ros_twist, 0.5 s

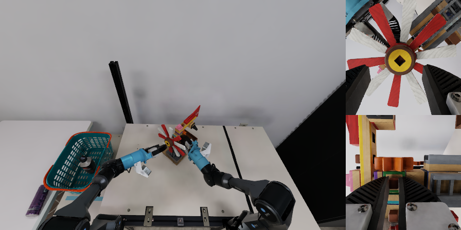R 365 -33 215, 86 52 1, 0 2 -100, 13. L 301 81 226, 56 -82 -16, 48 47 -74, 67. Camera -87 36 853, 70 -2 -71, 1 -100 3

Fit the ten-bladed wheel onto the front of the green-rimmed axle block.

right_twist: {linear: {x: 0.000, y: 0.000, z: 0.000}, angular: {x: 0.00, y: 0.00, z: 0.00}}
right_gripper: {position: 0.000}
left_twist: {linear: {x: -0.008, y: 0.011, z: 0.003}, angular: {x: 0.00, y: 0.00, z: 0.00}}
left_gripper: {position: 0.067}
